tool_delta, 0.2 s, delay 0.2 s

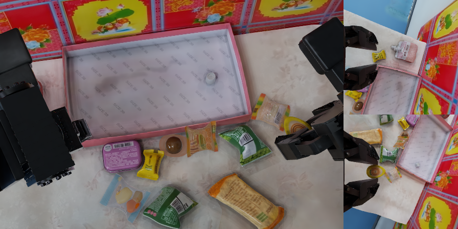R 188 721 298, -24 92 32, 81 0 59, 37. L -175 725 275, -15 94 30, 90 0 44, 39. Camera 790, 0 91 41, 100 0 0

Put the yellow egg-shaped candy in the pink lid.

R510501499499501500490 L500500500500500500499
